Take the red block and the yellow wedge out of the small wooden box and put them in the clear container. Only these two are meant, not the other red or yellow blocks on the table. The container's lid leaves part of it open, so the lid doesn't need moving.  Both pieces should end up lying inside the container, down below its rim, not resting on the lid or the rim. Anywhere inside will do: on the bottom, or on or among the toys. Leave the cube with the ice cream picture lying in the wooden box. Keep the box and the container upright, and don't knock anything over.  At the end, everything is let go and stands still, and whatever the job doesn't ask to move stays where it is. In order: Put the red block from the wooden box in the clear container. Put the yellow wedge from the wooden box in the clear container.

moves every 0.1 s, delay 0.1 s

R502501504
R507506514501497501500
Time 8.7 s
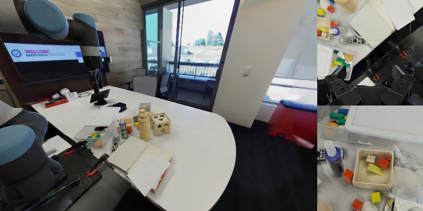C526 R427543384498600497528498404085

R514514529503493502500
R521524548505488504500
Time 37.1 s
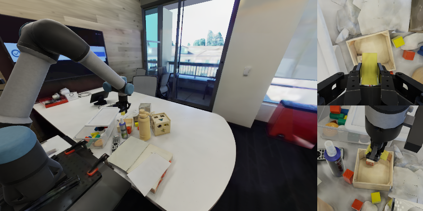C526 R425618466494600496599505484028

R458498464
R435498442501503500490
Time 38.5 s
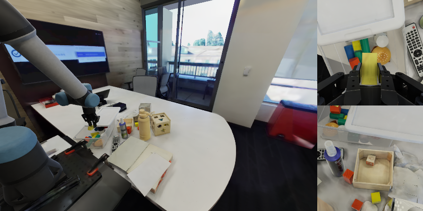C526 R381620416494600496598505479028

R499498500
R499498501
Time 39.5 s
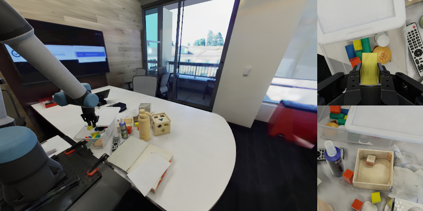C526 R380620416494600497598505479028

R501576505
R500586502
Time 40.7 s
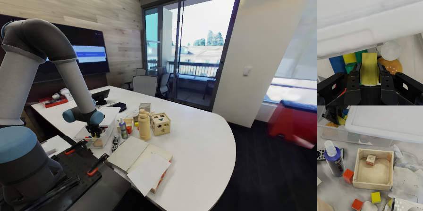C526 R380647417494600497597505478028

R500499500500501500514
R500499500500501500510
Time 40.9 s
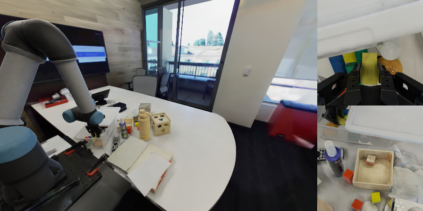C526 R380647416494600497597505478028

R500498500500501500510
R500498501500501500510
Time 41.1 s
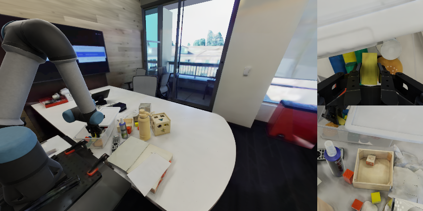C526 R380647416494600496597505477028

R501498501500500500510
hold
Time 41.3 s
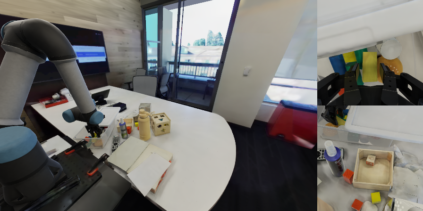C526 R380646416494600496597505477037

hold
hold
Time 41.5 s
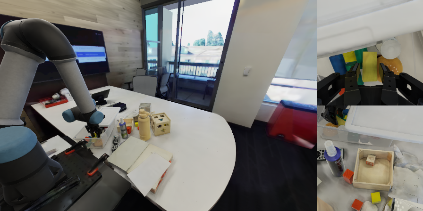C526 R380646416494600496597505477037

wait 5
R500488500
R500476500
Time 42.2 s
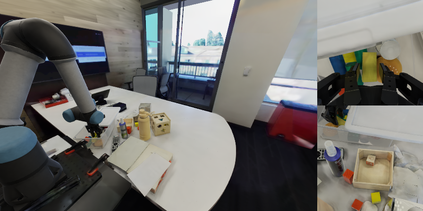C526 R380646417494600496597505477037

R499458500
R499443499
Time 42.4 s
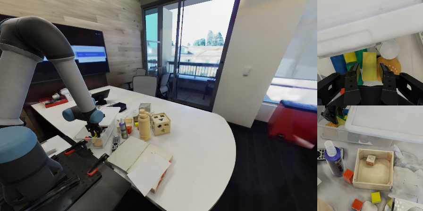C526 R381644417494600497597505477037

R499433498
R499426497
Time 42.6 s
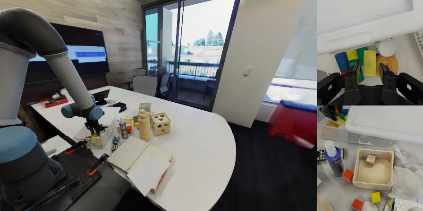C526 R381635417494600497597505477037

R499424497500500500540
R499423498500500500540
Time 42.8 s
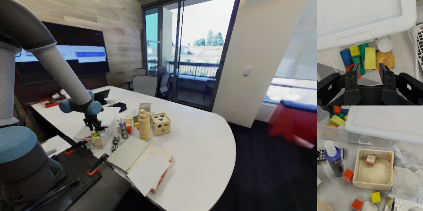C526 R381627417494600497597505477037

R499441498500500500540
R499459498500500500540
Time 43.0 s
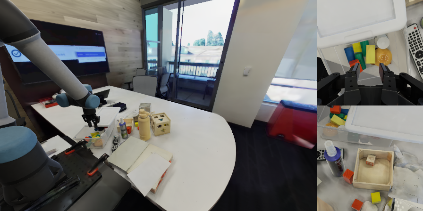C526 R381618417494600497597505477045

R499477498500500500540
R499488499500500500525
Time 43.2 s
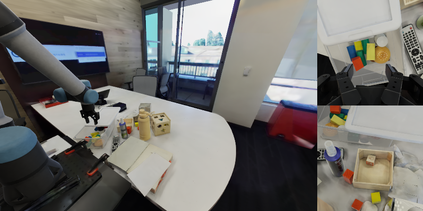C526 R380614417494600497597505477068

R499495499500500500509
R499498500500500500507
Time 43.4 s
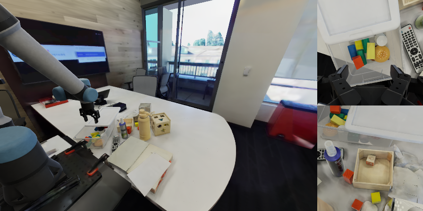C526 R380612417494600497597505477081

hold
hold
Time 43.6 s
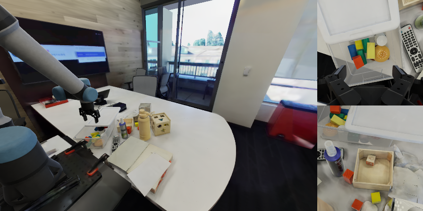C526 R380612417494600497597505477085

hold
hold
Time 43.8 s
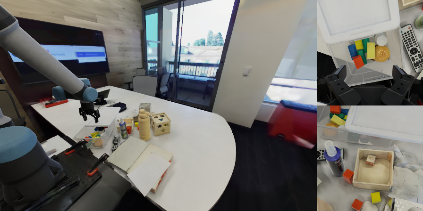C526 R380612417494600497597505477085

hold
hold
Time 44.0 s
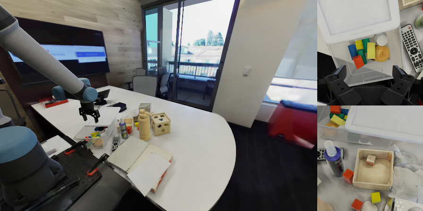C526 R380612417494600497597505477085

hold
hold
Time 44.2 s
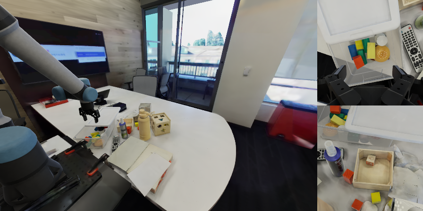C526 R380612417494600497597505477085

hold
hold
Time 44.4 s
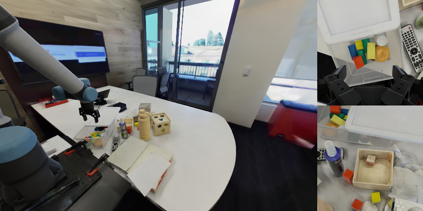C526 R380612417494600497597505477085

hold
hold
